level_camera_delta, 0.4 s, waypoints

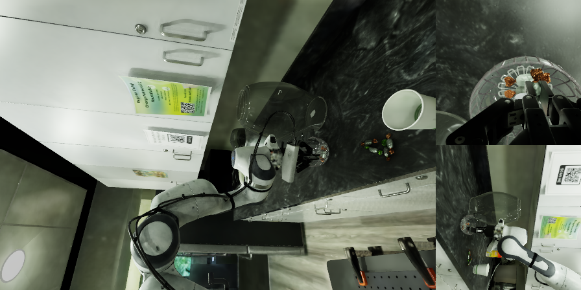R -664 507 412, 0 99 11, -76 7 -65, 14. Camera 552, -83 13 53, 16 99 0

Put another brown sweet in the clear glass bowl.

R501499503502500497515
